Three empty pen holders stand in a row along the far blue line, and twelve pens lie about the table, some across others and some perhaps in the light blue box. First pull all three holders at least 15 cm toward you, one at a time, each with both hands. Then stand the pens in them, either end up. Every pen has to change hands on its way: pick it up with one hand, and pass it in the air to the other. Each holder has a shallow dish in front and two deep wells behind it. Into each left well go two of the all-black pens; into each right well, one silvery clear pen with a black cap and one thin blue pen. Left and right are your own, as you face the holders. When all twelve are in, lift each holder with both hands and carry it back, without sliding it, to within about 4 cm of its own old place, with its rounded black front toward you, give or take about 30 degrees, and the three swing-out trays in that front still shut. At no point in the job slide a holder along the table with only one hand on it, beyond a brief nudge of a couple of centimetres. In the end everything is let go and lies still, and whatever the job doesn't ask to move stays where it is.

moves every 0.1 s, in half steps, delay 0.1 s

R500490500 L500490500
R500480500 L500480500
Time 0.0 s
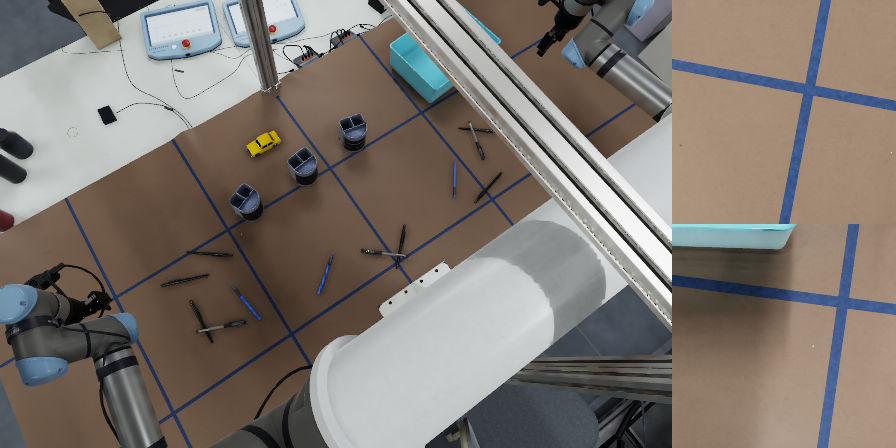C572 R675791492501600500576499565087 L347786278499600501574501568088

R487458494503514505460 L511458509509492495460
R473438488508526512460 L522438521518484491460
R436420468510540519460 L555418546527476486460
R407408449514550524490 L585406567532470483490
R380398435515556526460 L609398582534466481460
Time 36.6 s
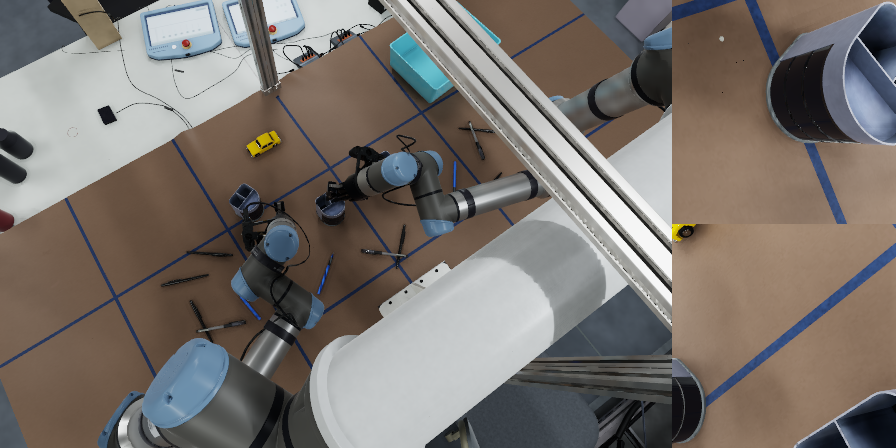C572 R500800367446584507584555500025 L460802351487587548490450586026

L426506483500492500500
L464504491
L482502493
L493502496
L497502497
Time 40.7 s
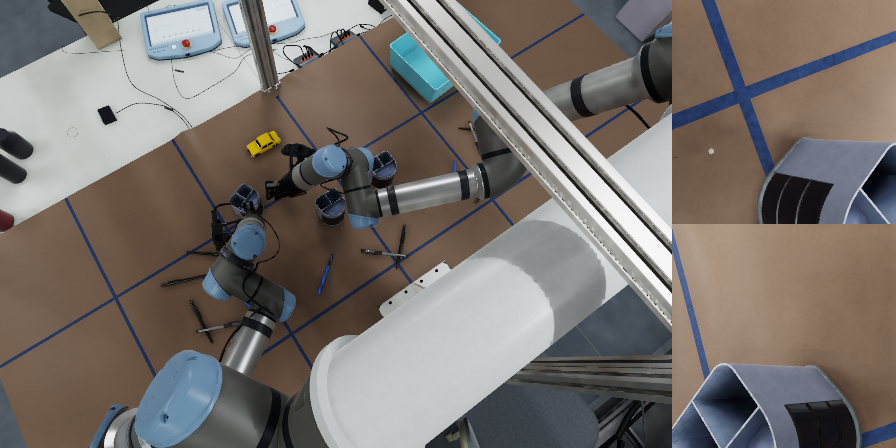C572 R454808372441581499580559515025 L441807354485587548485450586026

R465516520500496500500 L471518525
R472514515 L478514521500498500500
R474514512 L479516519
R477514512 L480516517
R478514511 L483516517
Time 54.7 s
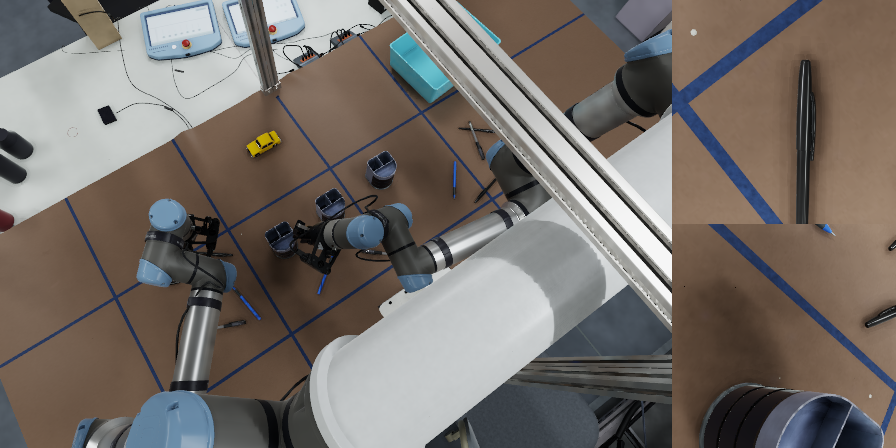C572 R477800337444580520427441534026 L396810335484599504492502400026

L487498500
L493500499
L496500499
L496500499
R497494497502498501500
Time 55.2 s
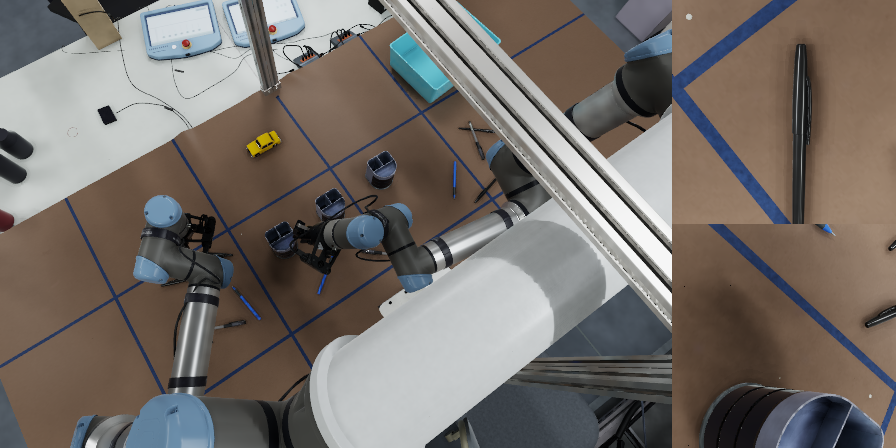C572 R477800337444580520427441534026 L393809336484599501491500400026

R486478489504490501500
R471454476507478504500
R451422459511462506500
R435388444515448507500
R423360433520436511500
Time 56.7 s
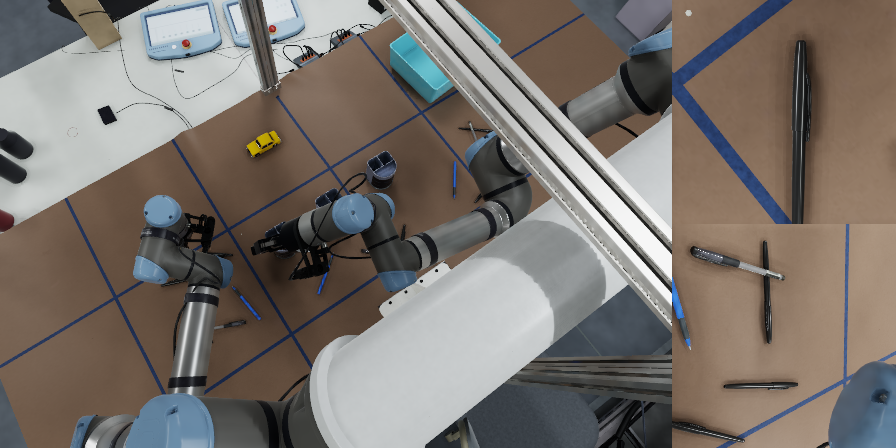C572 R456755316427568494438430465026 L392809336484599501491500400026

R495484496
R497490497
R498492499
R498494499
R499496502
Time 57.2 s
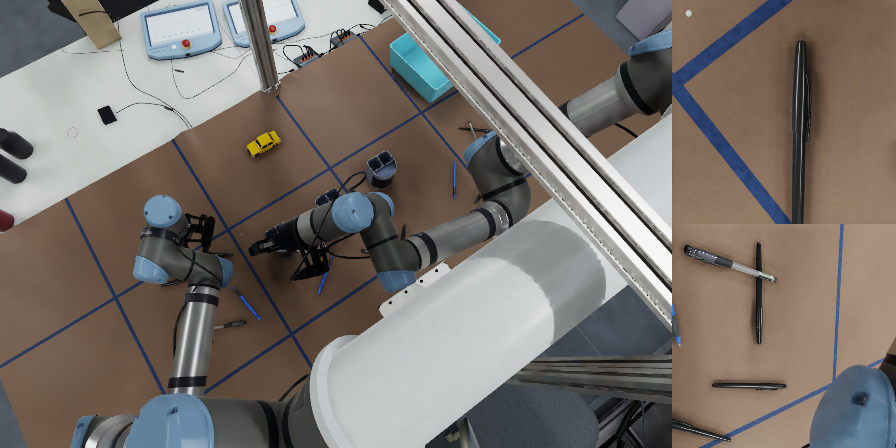C572 R455752315426567493440430461026 L393809336484599501492500400026

hold
hold
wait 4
L506510499500500500506
L508518499500500500506
L513528500500500500506
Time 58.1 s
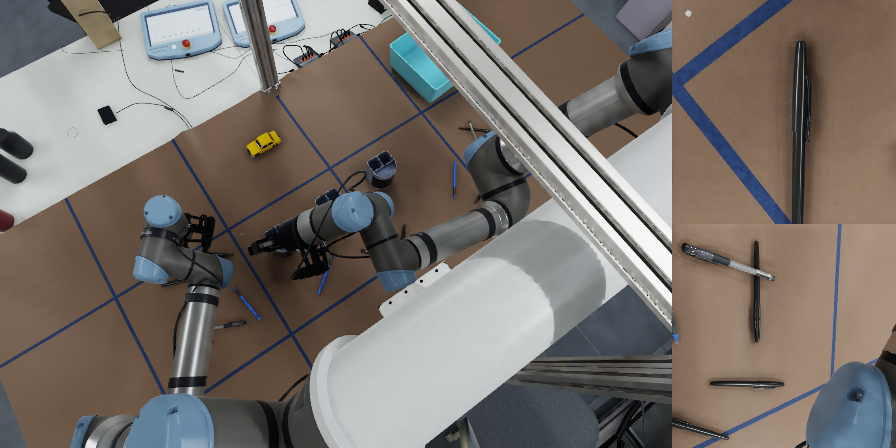C572 R455751315426567493440430461026 L393809336484599501492500400026

L513534500500500500506
L514538499
L516540500
L516540500
L516540500
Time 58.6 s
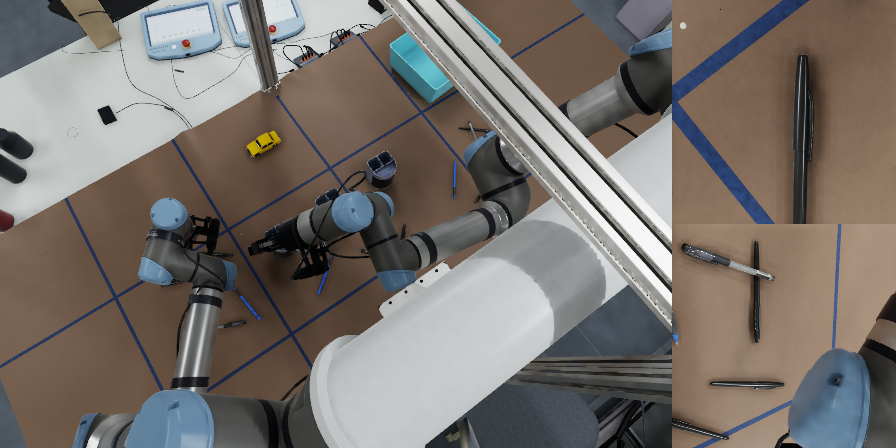C572 R455751315426567493440430461026 L395814336484599501491500400032

L516540500
L516540500
L516540500
L516540500
L516540500
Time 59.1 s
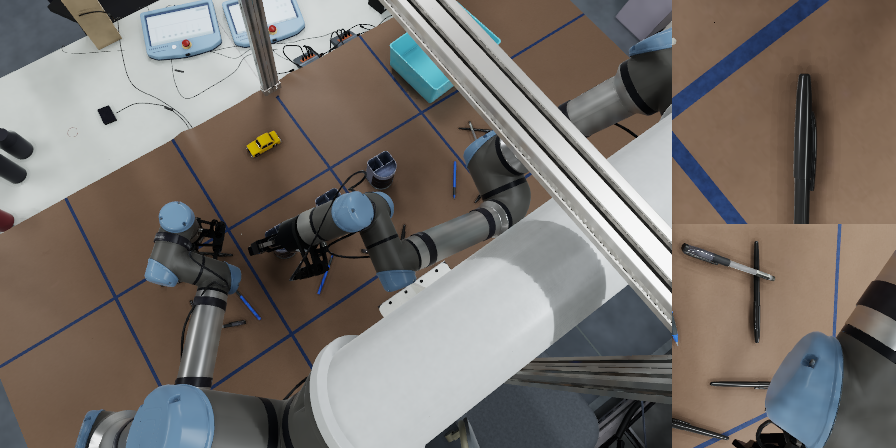C572 R455751315426567493440430461026 L397820335484599501492500400032

L517540501
L516540503500498500500
L516538503
L513530503
L510528503
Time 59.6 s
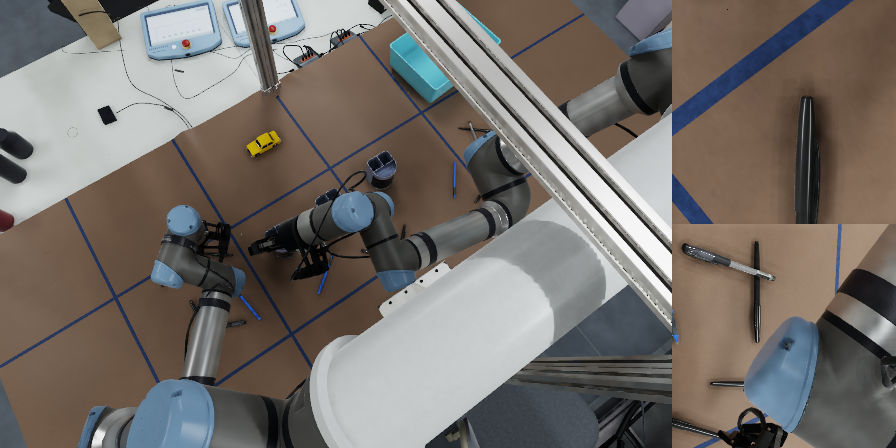C572 R455751315426567493440430461026 L400826335484599501492500400032

L509526502
L509526502
L506520502
L506520502
L506518502
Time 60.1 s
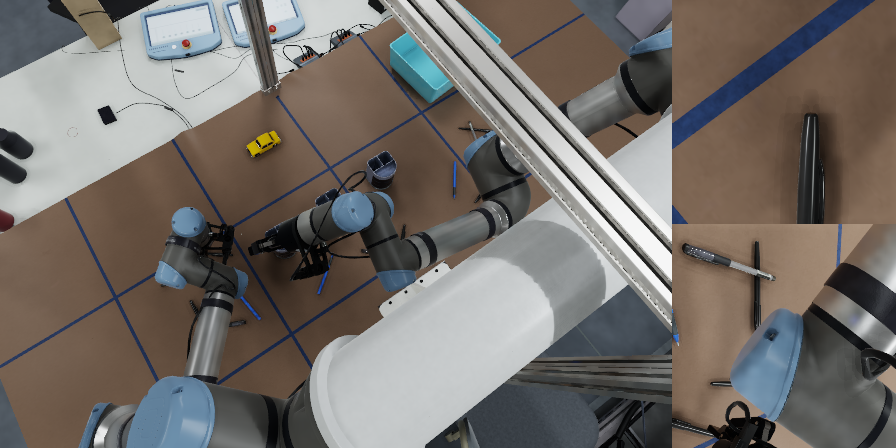C572 R455751315426567493440430461026 L401830335484599501493500400032

L504518501
L503518503
L503516503
L503514503
L502514501
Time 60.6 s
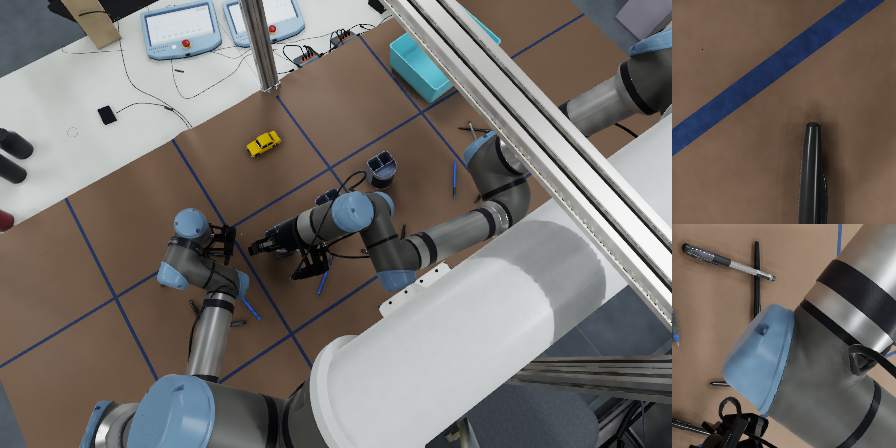C572 R455751315426567493440430461026 L402832335484599501493500400032

L500514503
L500512503
L500512503
L500510503
L499510502
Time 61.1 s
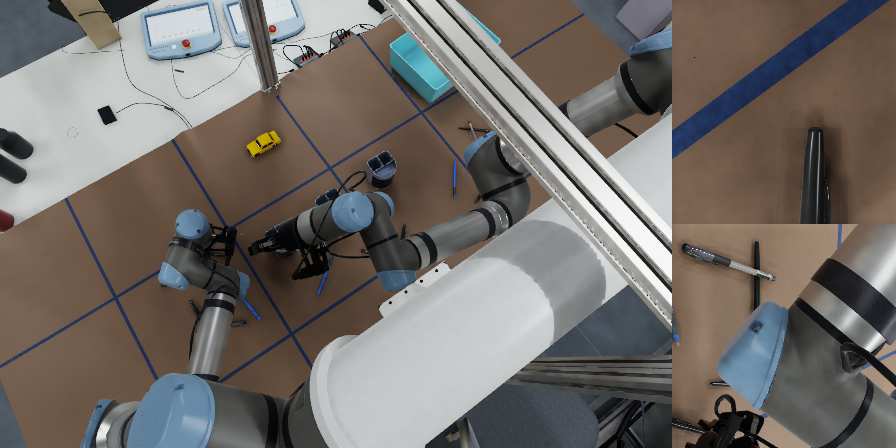C572 R455751315426567493440430461026 L402834335484599501493500400032

L499510502
L499508502
L500508503
L500506503
L500508503
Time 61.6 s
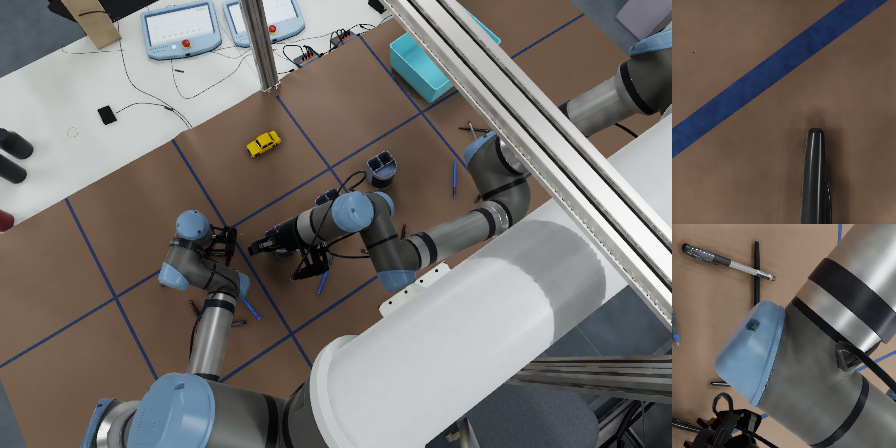C572 R455751315426567493440430461026 L401835335484599501493500400032

L499508502
L499508502
L499508502
L499508502
L500506503
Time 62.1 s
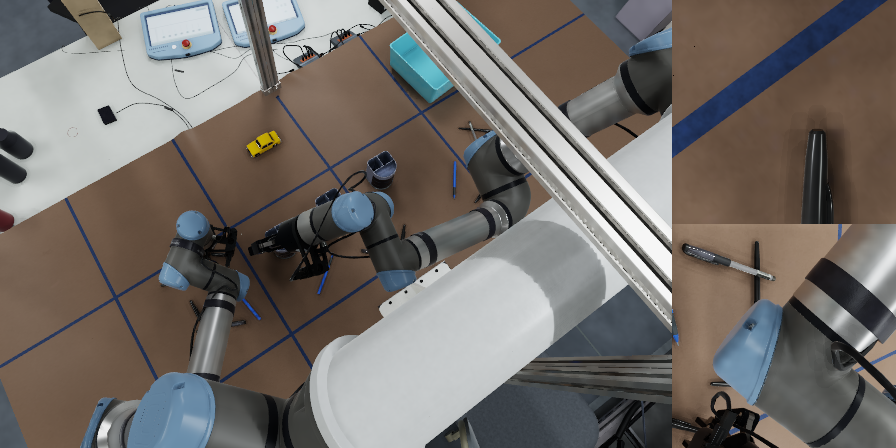C572 R455751315426567493440430461026 L401836335484599501493500400032

L500504503
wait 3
L500502500
L500504500
L500504500
L500506500
L500506500
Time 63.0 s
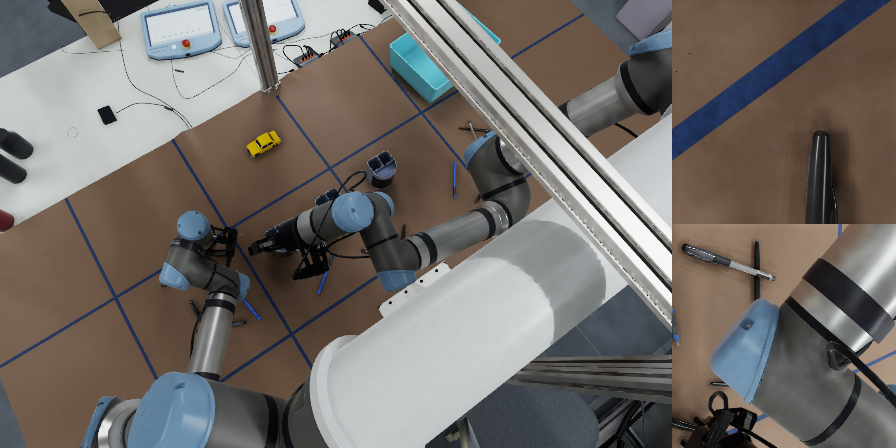C572 R455751315426567493440430461026 L401837336484599501492500400032

L500506500
L500504500
L500504500
L500504500
L500504500
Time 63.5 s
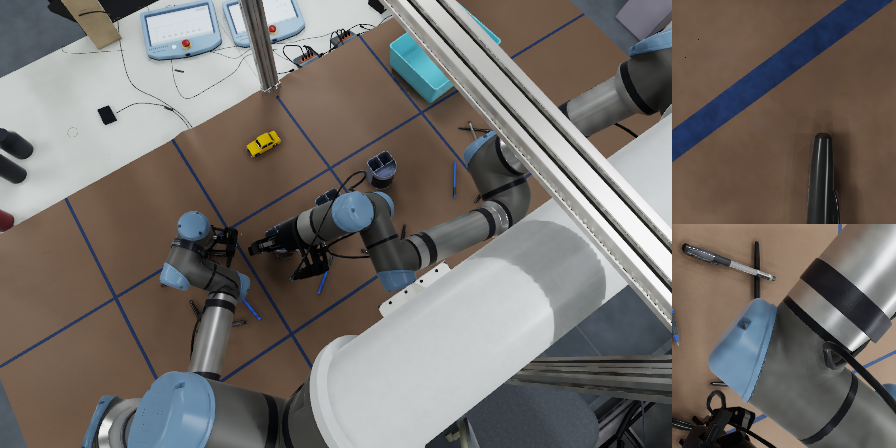C572 R455751315426567493440430461026 L401838336484599501492500400032

L498506499
L500500500
hold
L500498500
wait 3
L500500497
L498500496
L498500496
L498500496
L498500496
hold
hold
L500496500500500500486
L500494500500500500486
L500494500500500500486
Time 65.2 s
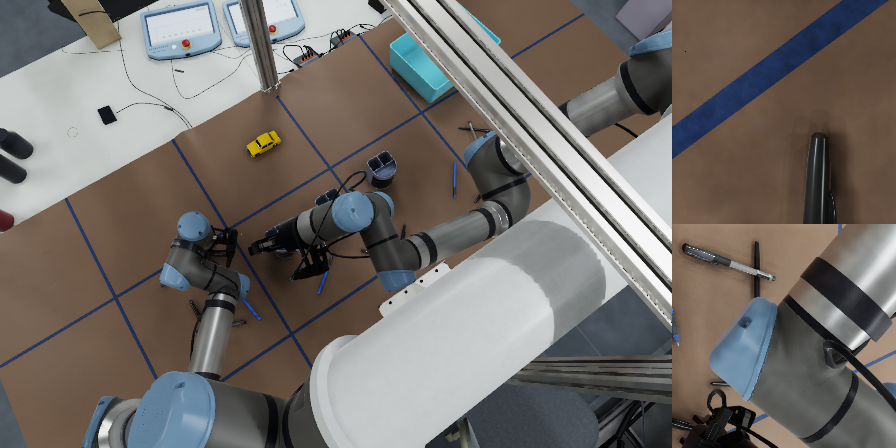C572 R455751315426567493440430461026 L401838335484599501492500400032

L499494502
L499496502500500500488
L499496502
L499498502500500500482
L500498503500500500482
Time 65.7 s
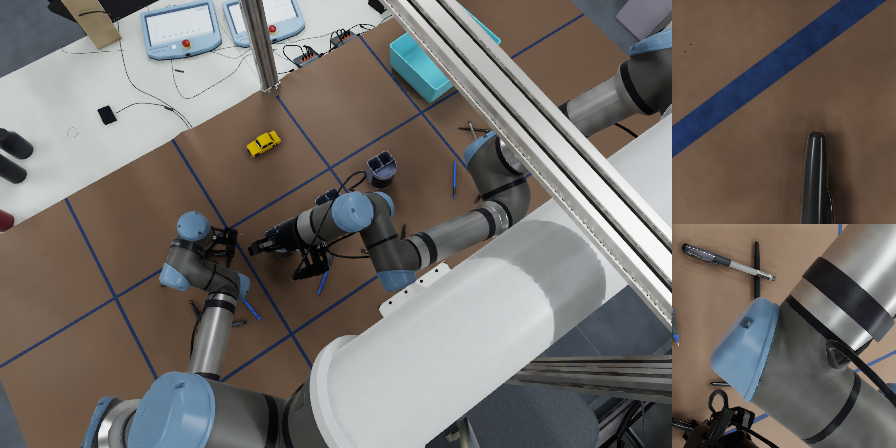C572 R455751315426567493440430461026 L401838335484599501492500400017

L500498503500500500485
L500500503500500500487
L502486501501498498492
L502472501501496496492
L509444495504488483492
